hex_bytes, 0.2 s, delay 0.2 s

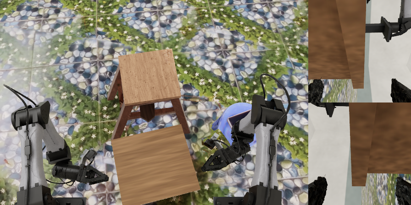R 216 1007 163, -89 2 -46, 1 100 3, 75. L -188 1004 123, 99 1 -15, 1 -100 -3, 75. Camera 1288, 1 91 41, 100 -1 0

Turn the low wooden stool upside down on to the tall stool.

8067FF7F78097FC7FE376800800800800800800380
